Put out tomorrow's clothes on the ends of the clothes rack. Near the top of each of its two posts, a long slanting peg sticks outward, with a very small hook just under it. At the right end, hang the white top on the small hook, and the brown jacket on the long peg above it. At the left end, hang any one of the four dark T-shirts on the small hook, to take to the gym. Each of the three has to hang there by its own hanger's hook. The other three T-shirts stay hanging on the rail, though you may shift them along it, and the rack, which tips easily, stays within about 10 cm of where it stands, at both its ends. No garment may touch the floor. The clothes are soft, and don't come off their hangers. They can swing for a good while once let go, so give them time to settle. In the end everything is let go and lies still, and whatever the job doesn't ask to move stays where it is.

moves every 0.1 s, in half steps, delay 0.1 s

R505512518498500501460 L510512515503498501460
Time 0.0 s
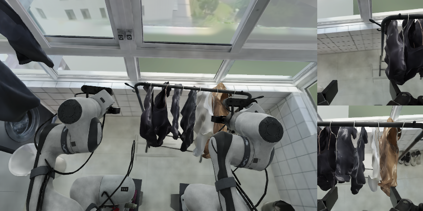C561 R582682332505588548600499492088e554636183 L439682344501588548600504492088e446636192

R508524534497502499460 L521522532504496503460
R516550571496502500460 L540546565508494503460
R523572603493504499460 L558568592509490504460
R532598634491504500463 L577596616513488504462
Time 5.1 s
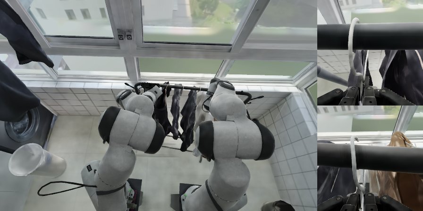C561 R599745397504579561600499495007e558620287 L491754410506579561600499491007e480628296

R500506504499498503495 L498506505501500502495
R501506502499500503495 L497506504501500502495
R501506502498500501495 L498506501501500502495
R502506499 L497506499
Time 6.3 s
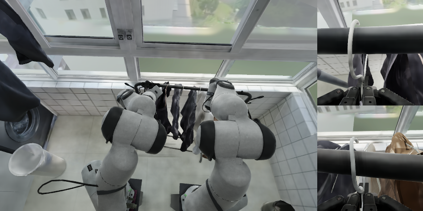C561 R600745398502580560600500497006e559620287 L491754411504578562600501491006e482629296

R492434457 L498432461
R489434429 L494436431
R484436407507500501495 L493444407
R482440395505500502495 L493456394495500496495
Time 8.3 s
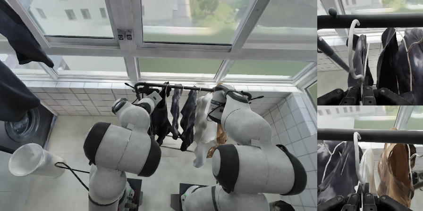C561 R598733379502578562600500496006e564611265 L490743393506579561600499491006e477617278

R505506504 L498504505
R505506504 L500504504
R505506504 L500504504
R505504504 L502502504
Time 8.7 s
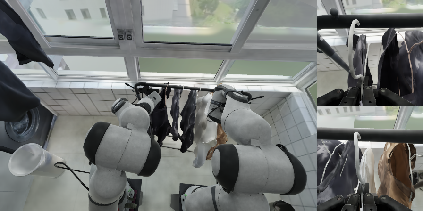C561 R598734379502578562600500496006e564611265 L489743393506579561600499492006e477618279

R505502506
R504500507
R504498507 L502498504
R502496508 L502498504
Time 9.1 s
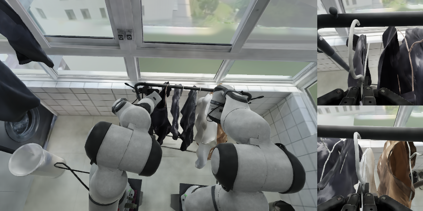C561 R599735379503579561600500496006e564611266 L489743393505579561600500491006e477618279

R500498504
hold
hold
hold
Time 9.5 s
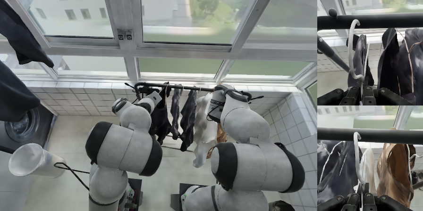C561 R599734380503579562600499496006e564611267 L490743393505579561600500491006e477618279

hold
hold
hold
hold
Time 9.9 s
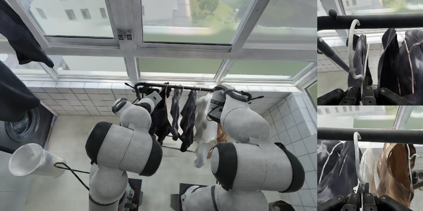C561 R599734380503579562600499496006e564611267 L490743393505579561600500491006e477618279

hold
hold
hold
hold
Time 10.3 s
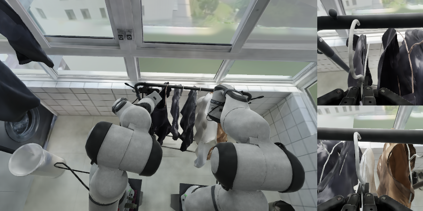C561 R599734380503579562600500496006e564611267 L490743393505579561600500491006e477618279

hold
hold
hold
hold
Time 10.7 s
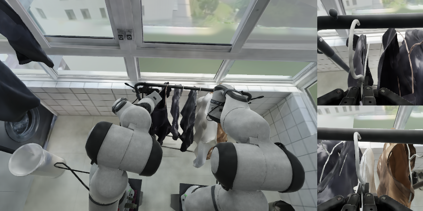C561 R599734380503579562600500496006e564611267 L489743393505579561600500492006e478618279

hold
hold
hold
hold
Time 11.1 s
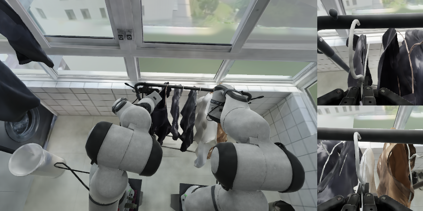C561 R599734380503579562600500496006e564611267 L489743393505579561600500492006e478618279

hold
hold
hold
hold
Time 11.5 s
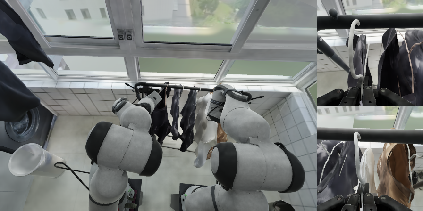C561 R599734380503579562600500496006e564611267 L490743393505579561600500492006e478618279

hold
hold
hold
hold
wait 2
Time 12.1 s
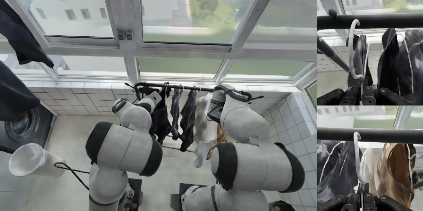C561 R599734380503579562600500496006e564611266 L490743393505579561600500492006e478618278

hold
R495488487 L495490485
R490476471498500501495 L489478470498498501495
R485458454 L485470454
R481440436501502502495 L486464438
R479428423 L490468429
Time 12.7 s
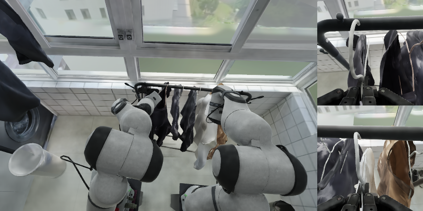C561 R598733378502580560600501495006e565610263 L488739391503578563600502493006e477616273

R476422418 L492474423495502496495
R480422412504498500495 L495480424494504496495
R486422406505496497495 L495482428494504496495
R489428409504496498495 L498482438493502499495
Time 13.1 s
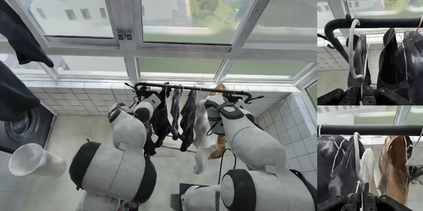C561 R596726369502580560600502495006e566608246 L487733382504578563600500494006e472612261

R491434412502494499495 L501482445492502502495
R496430403497492499495 L502476447493500504495
R500424394495490498495 L503468445491498505495
R505420378492488497495 L501452432492494506495
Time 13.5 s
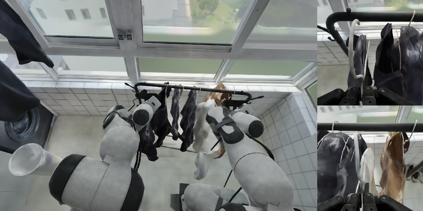C561 R595717357498581559600504498006e559610227 L488730375505580559600498494006e465610252

R508416366489486497495 L502440420490488507495
R511422359488484495495 L504426397489480505495
R515430358487484493495 L502416376489474505495
R519444358489482492495e388598404 L491414363488464504495
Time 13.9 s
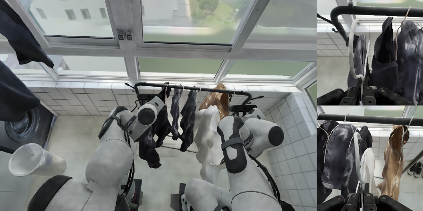C561 R596706341492584554600505507006e545619207 L491723365500585553600499501005e457611237

R522456358490482494495e400594423 L478418356490456503495
R528470358492480493495 L448436381494444501495
R531478358494478492495 L424456409497438499495
R534486359495476491495 L403490464500440500495e523544435
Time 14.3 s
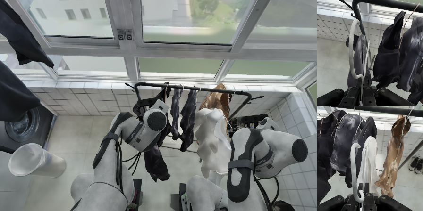C561 R598699322487586549599505516006e532631196 L490711347488588546597501524005e451619214

R535490363498476492495 L390518509503446501495e551512490
R540494363501476493495 L396538547501460502495
R543496364504478494495 L404550567500472504495
R549500358504476494495 L419558588499484503495
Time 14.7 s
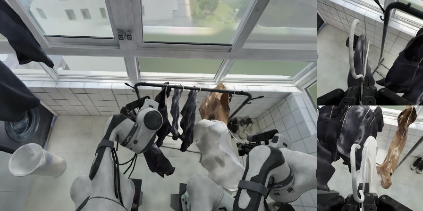C561 R603699302482587547596504528006e525640191 L475711347478588543588499548005e455622209

R555500353504476494495 L430564601499492503495
R568506342504474495495 L442568606496498502495
R577510335505472497495 L450566609496502500495
R592518329504472498495e549468495 L455572619495508498495
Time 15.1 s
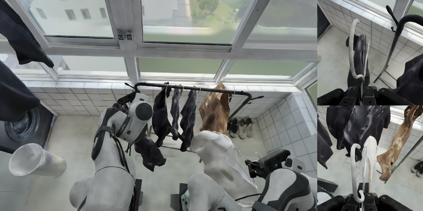C561 R610701282478585548591501540006e521644190 L463718359473586543585500553005e463616224

R608528328503472501495e580448493 L455578628494512496495
R619536342499476503495 L457584627494516496495
R628540358497480504495 L463586625494520496495
R624538392493486504495 L474584612494522496495
